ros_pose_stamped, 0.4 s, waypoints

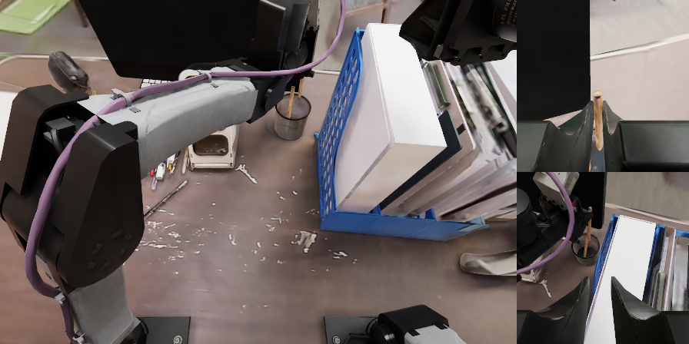R 319 -173 403, 93 17 -34, 18 -98 0, 20. L 523 -101 221, 87 -43 -22, -42 -90 10, 8. Camera 55 -1 557, 48 0 -88, 0 -100 0
right_pose: {position: {x: 0.3185, y: -0.1730, z: 0.4029}, orientation: {x: -0.816, y: -0.073, z: -0.572, w: 0.050}}
right_gripper: {position: 0.0204}
left_pose: {position: {x: 0.5228, y: -0.1014, z: 0.2206}, orientation: {x: 0.769, y: -0.139, z: 0.600, w: 0.173}}
left_gripper: {position: 0.0078}

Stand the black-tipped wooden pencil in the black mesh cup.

right_pose: {position: {x: 0.3184, y: -0.1730, z: 0.4041}, orientation: {x: -0.815, y: -0.073, z: -0.573, w: 0.050}}
right_gripper: {position: 0.0211}
left_pose: {position: {x: 0.5087, y: -0.0970, z: 0.1392}, orientation: {x: 0.784, y: -0.143, z: 0.581, w: 0.166}}
left_gripper: {position: 0.0000}
